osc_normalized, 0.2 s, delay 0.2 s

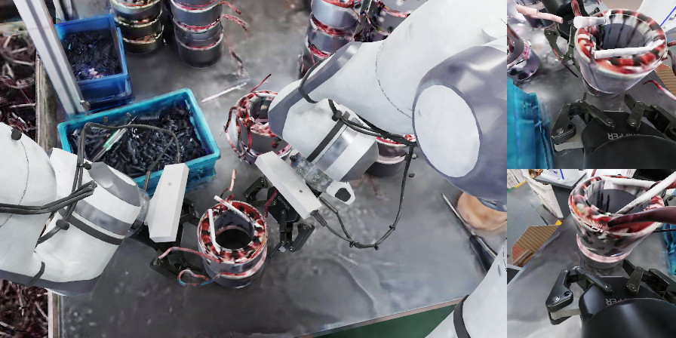R 345 -143 31, -25 65 -72, 93 36 0, 88. L 353 -39 33, -23 -62 -75, -93 37 -2, 88. Camera 6 2 884, 49 -19 -85, -29 -96 4

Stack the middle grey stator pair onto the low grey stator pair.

[0.001, 0.003, 0.002, 0.000, 0.000, 0.000, -1.00, -0.002, -0.002, 0.002, 0.001, -0.003, 0.002, -1.00]
